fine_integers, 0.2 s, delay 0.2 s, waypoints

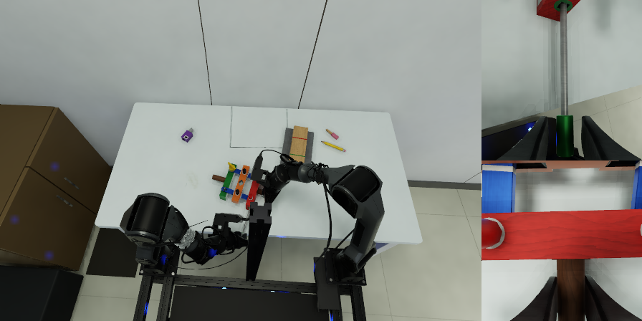R 243 -48 28, 6 24 -97, 97 -25 0, 20. L 76 40 31, 38 -54 -75, -22 -84 50, 26. Camera -179 21 1016, 49 3 -87, 4 -100 -1
24333,-4805,2844,-23464,-18192,-2974,1978,7613,4026,3091,25067,-1389,5911,2597

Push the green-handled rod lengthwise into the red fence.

24292,-4879,2830,-23497,-18113,-2981,0,7547,4119,3047,25075,-1396,5943,2090
